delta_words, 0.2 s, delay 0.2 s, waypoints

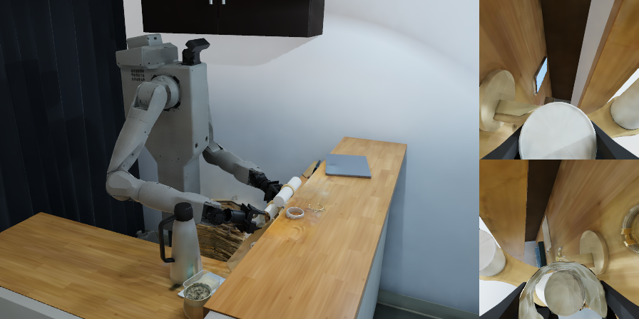R 87 825 1537, 87 32 38, -28 95 -16, 59. L 194 844 1768, 48 13 -86, 15 -99 -7, 49. Base. Head 0 40. Camera 960, 0 34 94, 100 0 0

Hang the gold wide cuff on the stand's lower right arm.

R right 3 up 5 tipnear 1 close 6 L away 1 tipaway 0 close 4 B500500500
